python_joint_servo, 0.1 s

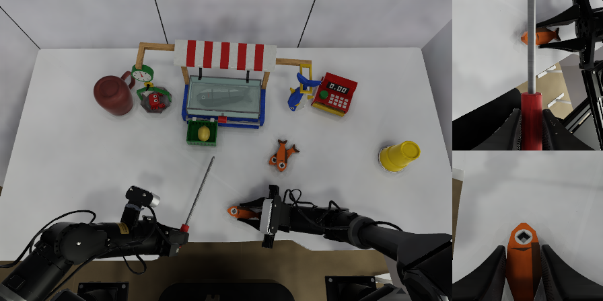R joints 24 100 -22 -64 -50 16, 202 -45 31, 16 85 -50, 98 -18 1, 28. L joints -29 62 -37 -42 52 12, 147 96 132, 4 -65 -76, -32 -73 61, 16. Camera 127 2 757, 31 -1 -95, -2 -100 0
right.servo_j([0.428, 1.737, -0.391, -1.112, -0.871, 0.284])
right.gripper.move(0.028)
left.servo_j([-0.498, 1.088, -0.640, -0.734, 0.901, 0.206])
left.gripper.move(0.016)

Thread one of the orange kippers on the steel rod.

right.servo_j([0.524, 1.584, -0.407, -1.000, -0.739, 0.215])
right.gripper.move(0.022)
left.gripper.move(0.000)
